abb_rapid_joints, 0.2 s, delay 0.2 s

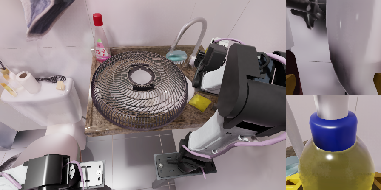R joints -21 87 31 43 12 3, 382 -372 150, 81 -53 -24, -54 -84 1, 53. L joints 97 180 65 33 -6 8, -51 451 -365, -13 12 -99, 99 1 -13, 94. Camera -87 0 553, 58 -11 -81, -11 -99 6
T_ROB_R: MoveAbsJ [-21.1,87.4,30.6,42.7,11.6,2.6], vmax, fine, tool0;
T_ROB_R: g_MoveTo 53.2;
T_ROB_L: MoveAbsJ [97.3,179.8,64.6,32.6,-6.4,7.5], vmax, fine, tool0;
T_ROB_L: g_MoveTo 94.4;

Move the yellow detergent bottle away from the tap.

T_ROB_R: MoveAbsJ [-21.1,86.4,31.2,42.4,11.2,2.2], vmax, fine, tool0;
T_ROB_R: g_MoveTo 13.5;
T_ROB_L: MoveAbsJ [100.1,190.8,78.5,28.2,-6.1,11.0], vmax, fine, tool0;
